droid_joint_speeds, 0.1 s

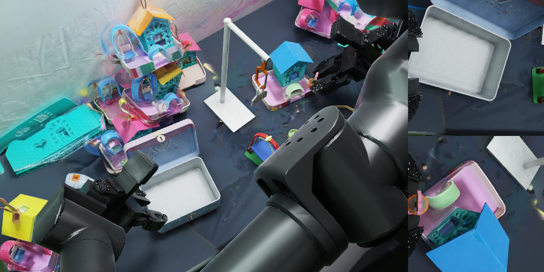R joints 38 -30 0 -134 -7 51 19, 264 -236 70, 47 29 -83, 52 -85 0, 23. L joints -33 85 -67 -106 19 3 -49, 287 326 130, -4 -47 -88, -100 2 3, 32. Camera -22 469 1084, 33 -33 -89, -70 -71 0

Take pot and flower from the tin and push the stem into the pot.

[-0.01, 0.00, 0.00, 0.03, 0.00, -0.02, 0.01, 0.85, -0.06, -0.14, 0.02, 0.09, -0.15, 0.50, -0.01, 0.60]
